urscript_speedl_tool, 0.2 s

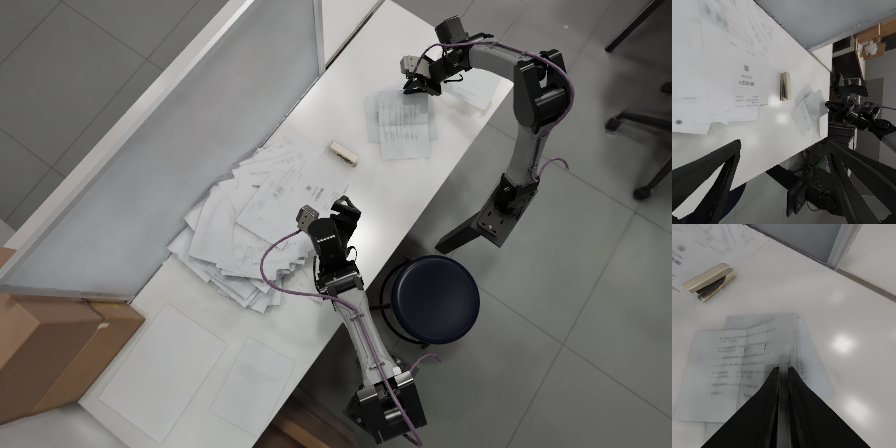R 207 1077 634, -67 74 -6, -5 4 100, 8. L 2 973 235, 6 63 78, 38 -73 57, 87. Camera 1166, 0 98 21, 100 0 0

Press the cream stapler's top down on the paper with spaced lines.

speedl(in_tool([-0.062, 0.065, 0.061, -0.01, -0.03, 0.00]), a=5) # right
rq_move(255) # right
speedl(in_tool([0.000, 0.000, 0.000, 0.00, 0.00, 0.00]), a=5) # left
rq_move(0) # left
